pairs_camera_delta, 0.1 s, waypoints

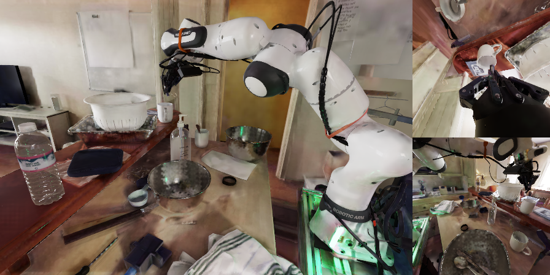R -199 -245 1019, -42 66 62, -60 30 -74, 14. Camera 505, 4 -93 -38

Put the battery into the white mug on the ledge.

position x=-7 y=-1 z=+6 rotation rx=-0.6 ry=+1.5 rz=-0.6 grip=-14
